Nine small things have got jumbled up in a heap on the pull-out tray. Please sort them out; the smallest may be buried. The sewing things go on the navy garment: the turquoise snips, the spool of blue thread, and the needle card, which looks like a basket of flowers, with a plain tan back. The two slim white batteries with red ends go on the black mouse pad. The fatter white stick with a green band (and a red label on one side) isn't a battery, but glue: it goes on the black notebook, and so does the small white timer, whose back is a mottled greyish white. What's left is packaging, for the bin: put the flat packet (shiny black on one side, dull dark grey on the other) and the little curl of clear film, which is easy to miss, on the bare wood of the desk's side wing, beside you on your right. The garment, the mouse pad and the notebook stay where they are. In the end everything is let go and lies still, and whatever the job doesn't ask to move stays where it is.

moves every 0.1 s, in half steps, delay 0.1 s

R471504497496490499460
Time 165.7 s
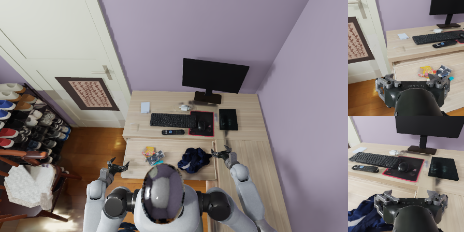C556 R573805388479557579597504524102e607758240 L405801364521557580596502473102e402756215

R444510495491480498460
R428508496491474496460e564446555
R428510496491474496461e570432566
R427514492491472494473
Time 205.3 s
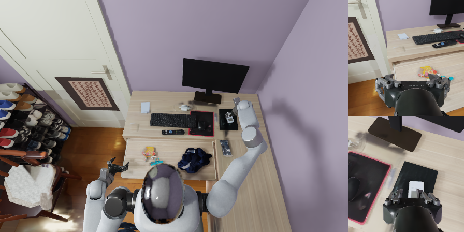C556 R605813456491593536596499527041e599705349 L405801364521557580596502473102e402756215

R431504458498482500500e500450490
R438508453498480498500
R431506458498480500500
R437506457498482500500
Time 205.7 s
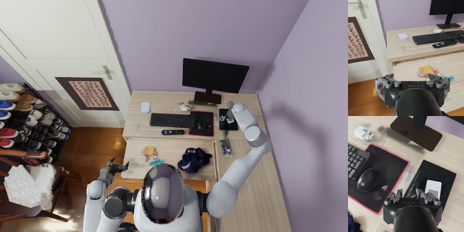C556 R590813447486593534591500541040e600696346 L405801364521557580596502473102e402756215

R433506460500480500500
R435506460500482500500e491468496
R435506458498482500500e488468500
R437506457498480498500
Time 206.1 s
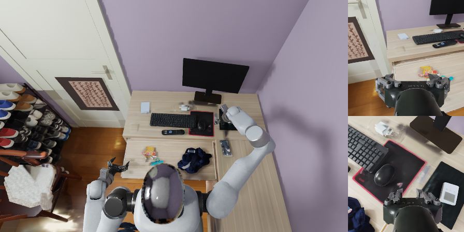C556 R577813440481593531585500552040e600691344 L405801364521557580596502473102e402756215

R437506459500480500500
R435506460500482500500
R435506460498482500500
R431506458498480500500e485480505
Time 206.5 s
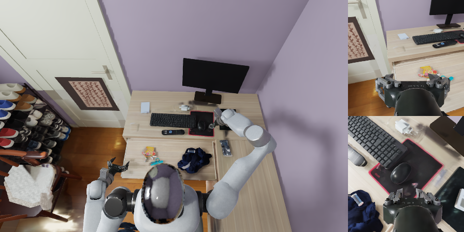C556 R565814432478593529578499563040e599687344 L405801364521557580596502473102e402756215

R431504460500480500500e483480505
R435504460500482500500
R435506460500482500500
R433506460498480500500
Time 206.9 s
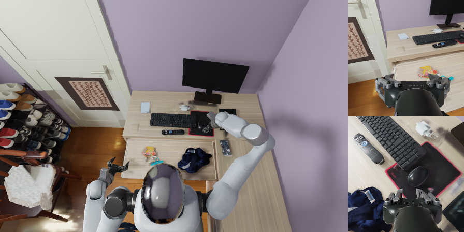C556 R552815425474593526569499572040e596684345 L405801364521557580596502473102e402756215

R431504458498480500500
R433504460500480500500
R433504460500480500500
R433506460500482500500
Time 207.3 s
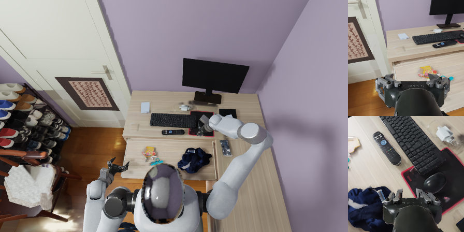C556 R541816418471593522560500580040e593683346 L405801364521557580596502473102e402756215

R434506462500482500500
R433508460500480500500
R433510460500480502500
R435512458498480500500
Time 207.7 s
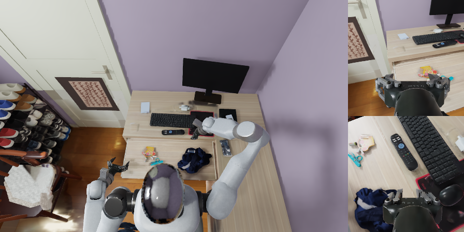C556 R528817411469593519549499587040e589682349 L405801364521557580596502473102e402756215

R435514458498480500500
R433514460500480500500e483514518
R437518459500482500500e483518518
R435518458498482500500
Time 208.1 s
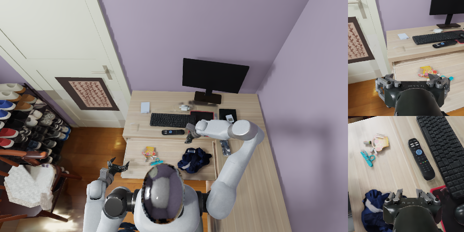C556 R515819404467593514537499593040e585683352 L405801364521557580596502473102e402756215

R435518458498480500500
R435516460500480500500
R435516460500482500500
R435516460500482502500e476524521
